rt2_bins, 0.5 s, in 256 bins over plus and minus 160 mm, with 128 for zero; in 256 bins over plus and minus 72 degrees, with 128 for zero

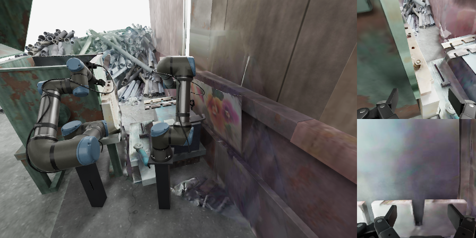R 559 -459 70, -11 -10 -99, 23 -97 7, 88. L 259 198 406, 80 15 -59, 11 -99 -10, 87. Camera -829 -426 742, 88 3 -48, 4 -100 0

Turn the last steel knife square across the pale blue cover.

0 128 128 96 131 114 129 0 128 128 128 128 128 128 1
